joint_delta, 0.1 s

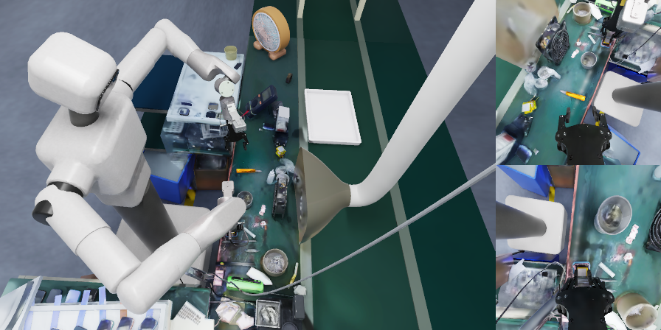R joints 81 35 -106 -93 27 40 50, 391 -104 33, -2 17 -98, 99 15 0, 23. L joints -100 76 115 -113 -57 39 -33, 385 215 125, 22 -45 -87, -90 -44 0, 57. Camera 488 -525 1099, -5 56 -83, 100 8 0

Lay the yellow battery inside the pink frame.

R495496499505499499496489 L500500500500500500500501
